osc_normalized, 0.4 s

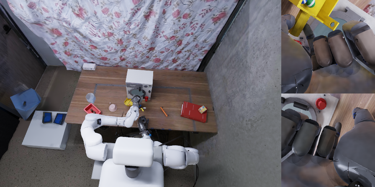R 411 -65 40, 83 -53 -17, -55 -80 -22, 31, tips -63 -141 232, -63 -183 231, -25 -141 141, -5 -144 132, 11 -151 128. L 525 29 119, 20 27 -94, 97 10 23, 15, tips -67 151 213, -68 179 218, -35 149 126, -21 153 116, -2 162 108. Camera -126 -21 1383, 52 2 -86, 7 -100 2

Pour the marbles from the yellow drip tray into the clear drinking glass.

[0.000, 0.000, 0.000, 0.000, 0.000, 0.000, 0.36, 0.000, 0.000, 0.000, 0.000, 0.000, 0.000, 0.000, 0.000, 0.000, 0.000, 0.000, 0.000, 0.000, 0.000, 0.000, 0.101, 0.513, 0.111, -0.171, 0.000, 0.205, 1.00, 0.000, 0.000, 0.000, 0.000, 0.000, 0.000, 0.000, 0.000, 0.000, 0.000, 0.000, 0.000, 0.000, 0.000, 0.000]
